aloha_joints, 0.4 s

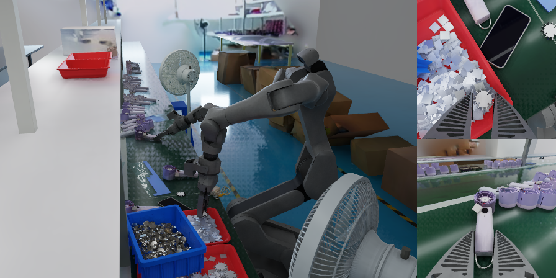R joints -41 -26 21 -52 1 -30 18, 588 -631 26, 82 -23 -53, -27 -96 0, 41. L joints -48 66 139 -111 -126 52 30, 295 291 43, 12 -5 -99, -34 -94 0, 43. Base. Camera 285 1575 816, -1 -94 -34, -100 1 0
[-0.842, 1.152, 2.425, -1.944, -2.200, 0.910, 0.525, 0.36, -0.714, -0.460, 0.365, -0.909, 0.024, -0.520, 0.320, 0.34, 0.000, 0.000, 0.000]

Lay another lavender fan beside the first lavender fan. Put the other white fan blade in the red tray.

[-0.842, 1.152, 2.425, -1.944, -2.200, 0.910, 0.525, 0.45, -0.715, -0.460, 0.365, -0.912, 0.024, -0.517, 0.317, 0.48, 0.000, 0.000, 0.000]
